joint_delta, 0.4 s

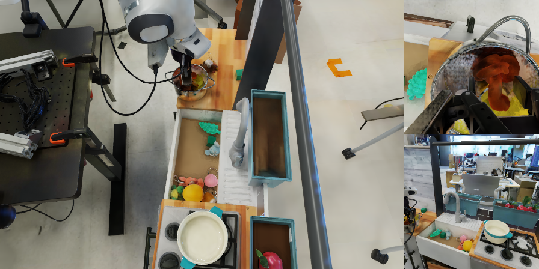R joints 9 57 2 -97 -4 157 13, 636 137 52, 3 1 -100, -3 100 1, 48. Camera 647 -460 779, 3 45 -89, 100 -8 -1

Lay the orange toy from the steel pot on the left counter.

R499501500495501512501499
